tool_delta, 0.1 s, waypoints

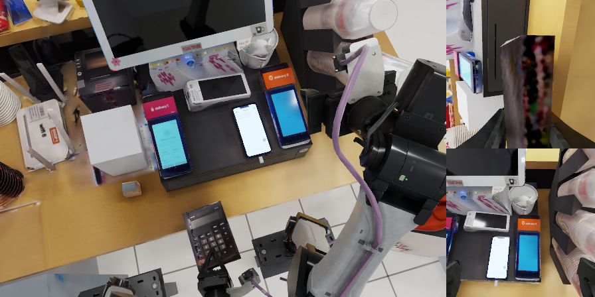R 179 503 292, -25 56 79, 95 0 30, 89. L -21 856 42, -9 40 91, 19 91 -38, 25. Camera 963, 0 94 35, 100 0 0

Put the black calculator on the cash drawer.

R500500500500501500501 L538430496510514521475
